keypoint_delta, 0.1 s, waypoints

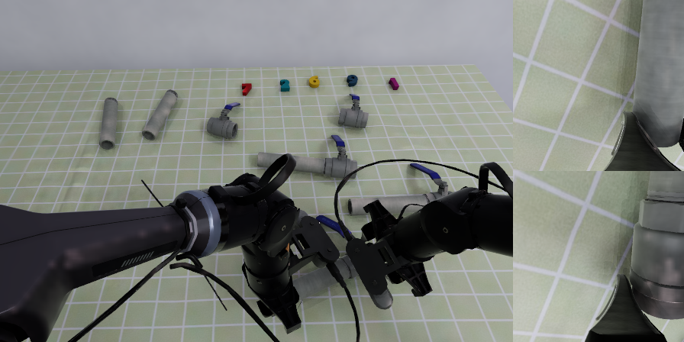R 185 524 233, -15 95 27, -42 -31 85, 43. L 12 511 158, 6 99 -8, 40 -10 -91, 32. Camera 551, -2 78 62, 100 2 0

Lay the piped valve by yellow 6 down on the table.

R420483532490493526510495506 L439494518475508594489476574
